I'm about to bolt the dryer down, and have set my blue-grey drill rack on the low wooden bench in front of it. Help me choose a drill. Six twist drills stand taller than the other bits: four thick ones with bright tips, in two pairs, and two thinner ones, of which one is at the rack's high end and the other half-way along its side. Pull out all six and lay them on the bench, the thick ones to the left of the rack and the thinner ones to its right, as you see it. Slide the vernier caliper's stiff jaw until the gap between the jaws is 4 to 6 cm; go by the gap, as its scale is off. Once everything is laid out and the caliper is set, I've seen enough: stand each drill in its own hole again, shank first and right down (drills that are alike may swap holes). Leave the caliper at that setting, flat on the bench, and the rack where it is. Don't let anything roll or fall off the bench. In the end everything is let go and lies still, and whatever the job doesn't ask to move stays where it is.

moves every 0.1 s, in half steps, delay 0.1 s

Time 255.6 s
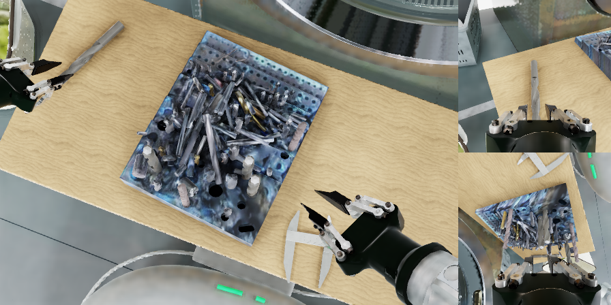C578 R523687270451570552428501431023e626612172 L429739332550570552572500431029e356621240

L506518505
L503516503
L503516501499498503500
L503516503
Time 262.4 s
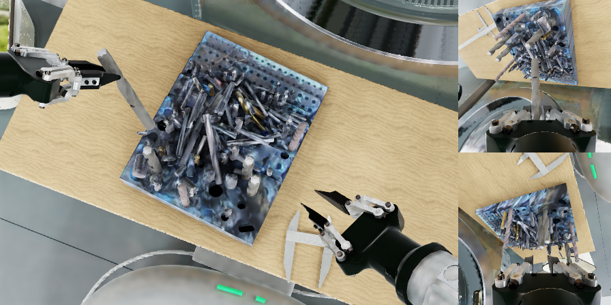C578 R523687270451570552428501431023e626612172 L462677307572565523439545565016e352612219

L504502492523524505490e497534497
L508504485520524504490
L512504479519526509490
L510506478519526513490
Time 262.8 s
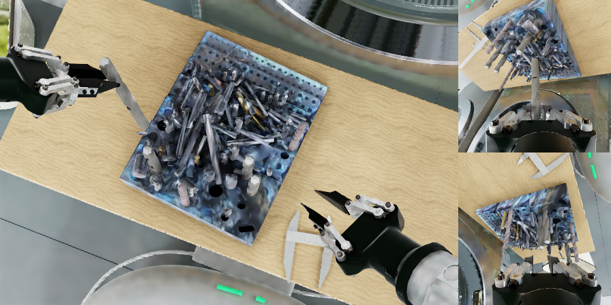C578 R523687270451570552428501431023e626612172 L463677305573565520450531581016e351616219

L515500474519526515490e500522508
L515500474519526515490e500526508
L518502471519528513490
L518504469519528513490
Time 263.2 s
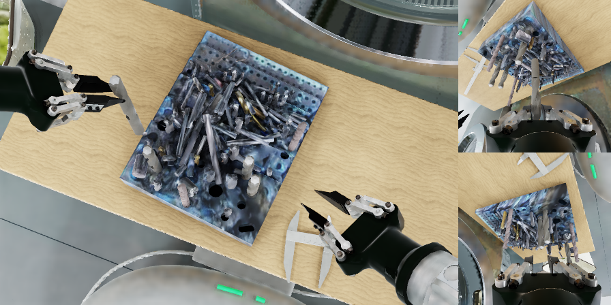C578 R523687270451570552428501431023e626612172 L465678300569571516465514593016e351618220

L518502469519530513490
L519502467519530513490
L511532482511516507490
L506562492
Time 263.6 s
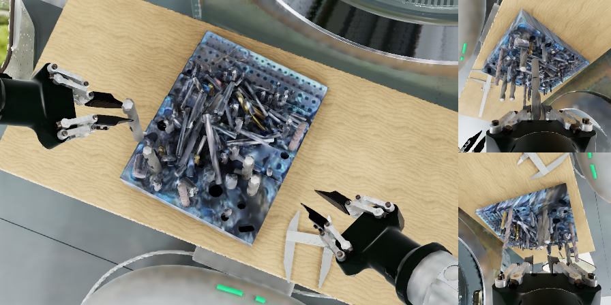C578 R523687270451570552428501431023e626612172 L469679295566574513482499598016e352619223

L499552496e500510506
L497544497e500514506
L499544503
L496550501
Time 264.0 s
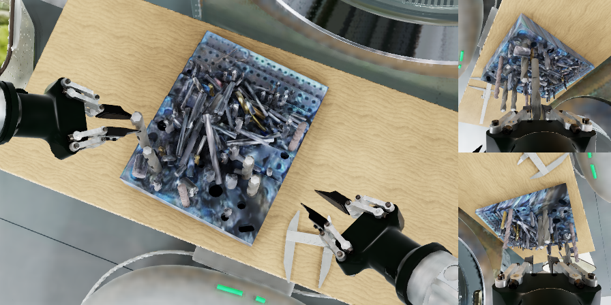C578 R523687270451570552428501431023e626612172 L469689294566574513482500598016e352619224

L498542501
L496534501
L496528501
L496524501
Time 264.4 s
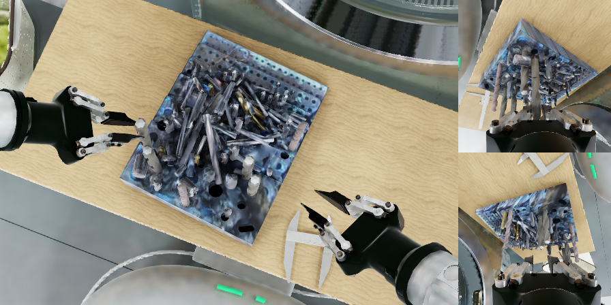C578 R523687270451570552428501431023e626612172 L469695294566574512482500598016e352619226

L498522501
L498522501e501512504
L496522501e501512504
L498518501
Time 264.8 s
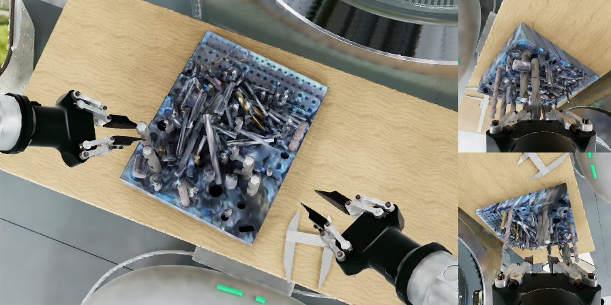C578 R523687270451570552428501431023e626612172 L469699294566574512482500598016e352620226

L499512503
L499508503
L496506501
L496506501
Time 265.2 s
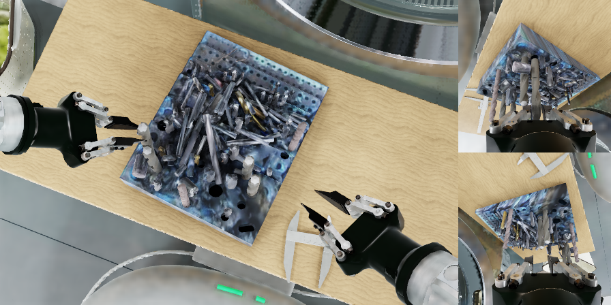C578 R523687270451570552428501431023e626612172 L469700294566574512482500598016e352620227

L496506501
L496506501
L498504501
hold
hold
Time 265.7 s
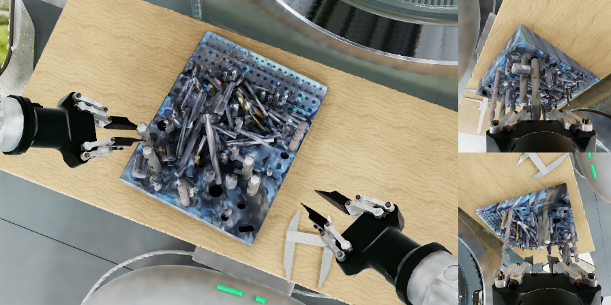C578 R523687270451570552428501431023e626612172 L469700294566574512481500598016e352620227

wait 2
L500506500499500498490
L500512500500500494490
L497510499
L496512499
L498512501
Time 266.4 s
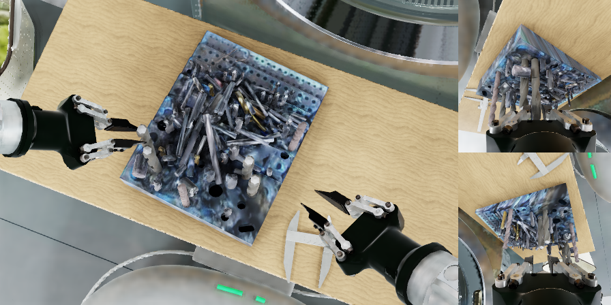C578 R523687270451570552428501431023e626612172 L469702294568572513481500598016e352620227

L499516498
L499510498
hold
hold
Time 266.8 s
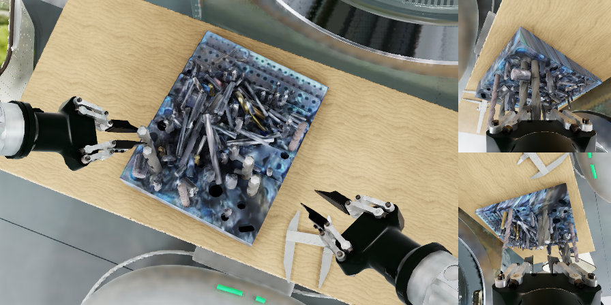C578 R523687270451570552428501431023e626612172 L469704294568572513481500598016e352620227

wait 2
L500512500
L499520498
L497522499499500498490
L498512501
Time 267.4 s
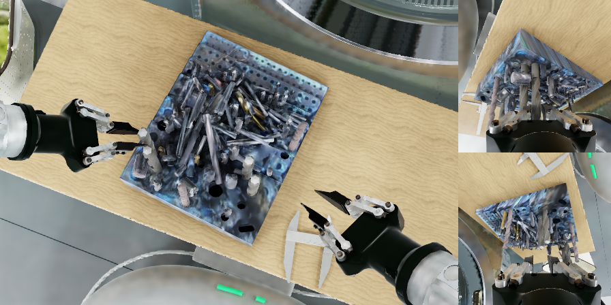C578 R523687270451570552428501431023e626612172 L469707294568572512482501598016e352620228

L499512503
L500512500501500497490
L500514500e499508498
L498514501
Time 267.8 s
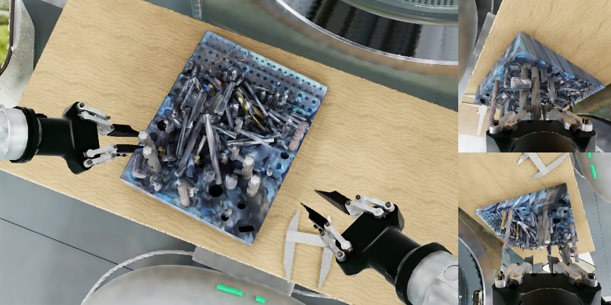C578 R523687270451570552428501431023e626612172 L468710294569571512482501598016e353620229

L499508503
hold
hold
hold
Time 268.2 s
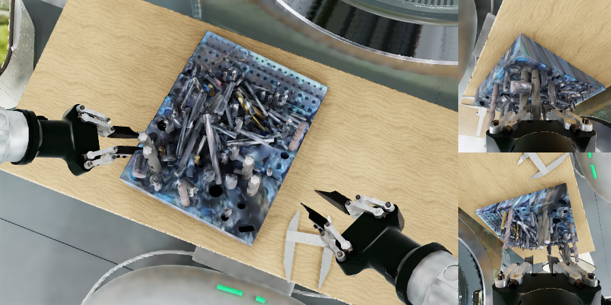C578 R523687270451570552428501431023e626612172 L468711294569571512482501598016e353621229

hold
L501502502500500500514
L501502502500500500506
L498500501
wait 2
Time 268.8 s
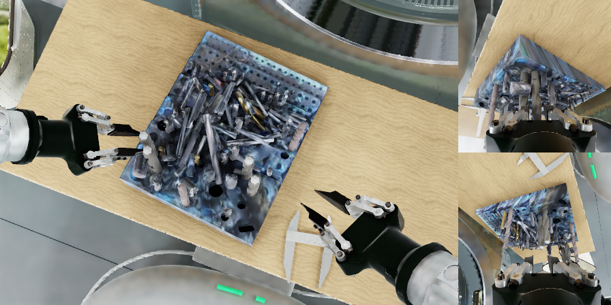C578 R523687270451570552428501431023e626612172 L468712294569571513481501598022e352621228

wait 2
L491482499
L480466496
L465444496
L458428492
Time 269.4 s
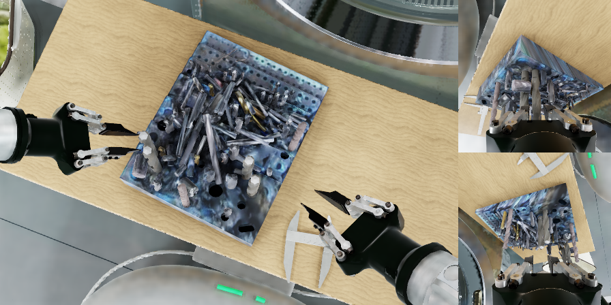C578 R523687270451570552428501431023e626612172 L464705293569571512482502598022e352621221

L468416506502484499500
L484412516502470499500
L502426512504468499500
L507446510504468499500
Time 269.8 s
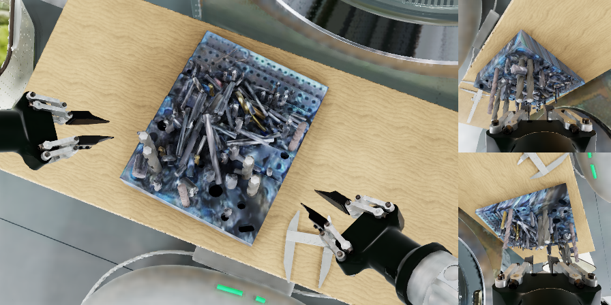C578 R523687270451570552428501431023e626612172 L458689295566571524465501593022e351623208

L509472501502482499500
L505490496
hold
hold
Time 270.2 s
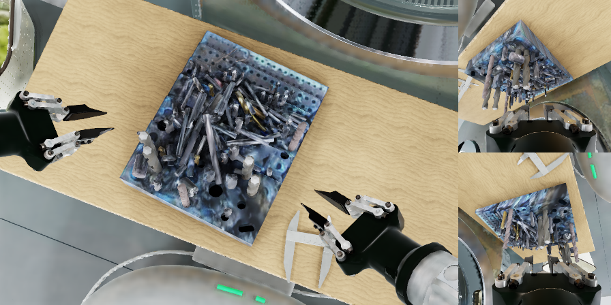C578 R523687270451570552428501431023e626612172 L459686295564571530457500590022e351625204

hold
hold
hold
hold
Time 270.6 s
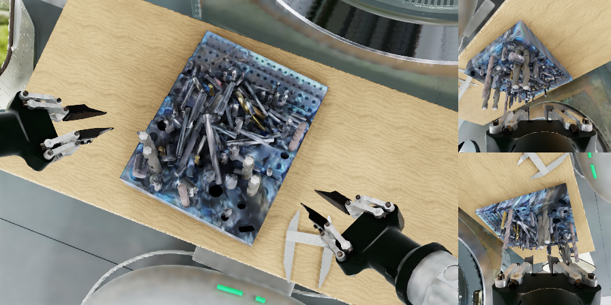C578 R523687270451570552428501431023e626612172 L459686295564571530457500590022e351625203

hold
hold
hold
hold
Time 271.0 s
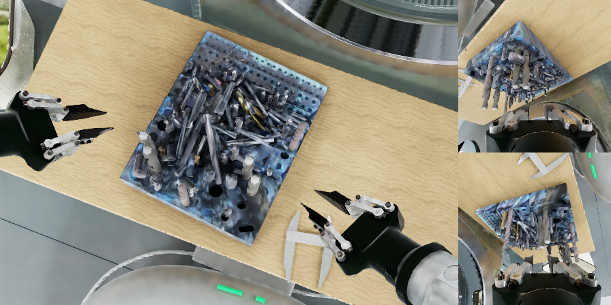C578 R523687270451570552428501431023e626612172 L459686295564571530457500590022e351625203

hold
hold
hold
hold
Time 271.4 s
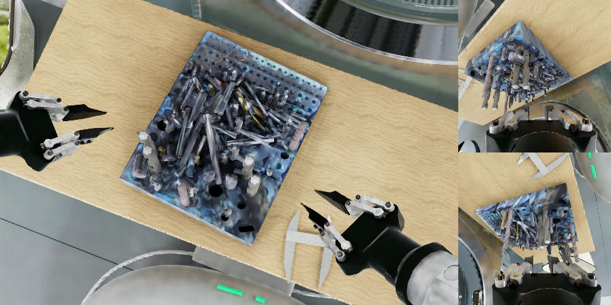C578 R523687270451570552428501431023e626612172 L459686295564571530457500590022e351625203

done
